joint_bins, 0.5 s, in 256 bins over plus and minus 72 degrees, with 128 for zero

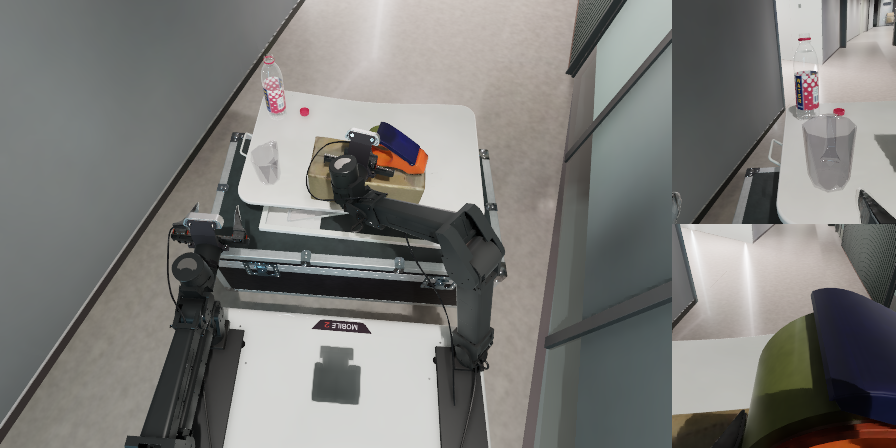R joints 47 111 74 22 58 14, 450 -29 195, 97 -19 -17, -20 -98 -1, 10. L joints 0 1 0 5 -1 4, 249 309 168, 100 3 3, 3 -100 -7, 88. Camera -187 5 935, 48 3 -88, 8 -100 1

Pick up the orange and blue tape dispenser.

128 130 122 139 126 132 0 128 128 128 128 128 128 255
